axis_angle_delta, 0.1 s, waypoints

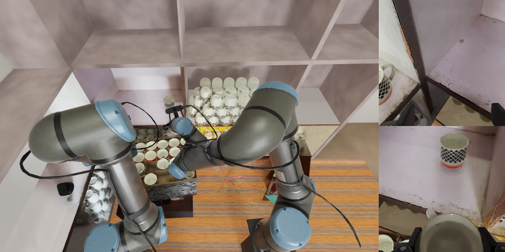R 588 72 92, 68 17 -71, 24 -97 0, 68. L 606 396 113, 65 37 -67, 50 -87 0, 88. Camera -124 11 942, 63 -2 -78, -7 -100 -3

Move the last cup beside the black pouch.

right position: -4.4 -1.1 0.1; rotation: 0.01 0.00 1.00 31.8; gripper: 3.0
left position: 5.4 -9.2 -0.2; rotation: -0.02 0.05 -1.00 23.5; gripper: 8.8
